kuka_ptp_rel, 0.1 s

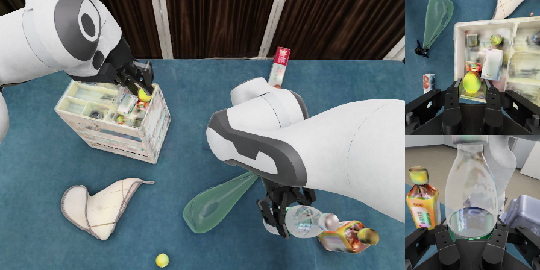R joints -9 12 27 -134 -10 82 123, 244 -207 173, -80 -39 -46, -51 84 18, 59. L joints -21 4 18 -120 -21 117 155, 529 159 253, -9 -30 -95, 19 93 -31, 35. Camera 176 -3 860, 37 2 -93, 4 -100 0

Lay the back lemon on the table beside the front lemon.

R: PTP_REL {A1 0.51, A2 2.39, A3 -0.99, A4 -0.49, A5 0.86, A6 0.54, A7 4.12}
R: GRIP(19.1)
L: PTP_REL {A1 0.00, A2 -0.16, A3 -0.03, A4 -0.27, A5 0.07, A6 0.14, A7 0.00}
L: GRIP(35.2)
